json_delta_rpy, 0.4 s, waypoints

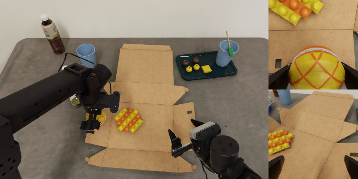R 272 -152 112, 81 43 -39, 43 -90 -8, 89. L 318 146 82, 0 2 -100, -100 6 0, 70. Camera 1 -4 718, 57 2 -82, 1 -100 -1

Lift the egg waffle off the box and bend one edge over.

{"right": {"position": {"x": 40.3, "y": 141.1, "z": -58.3}, "rotation": {"roll": -7.8, "pitch": 6.1, "yaw": 25.6}}, "left": {"position": {"x": -0.8, "y": -1.2, "z": -1.0}, "rotation": {"roll": -0.5, "pitch": 0.1, "yaw": -0.6}, "grip": 0.66}}
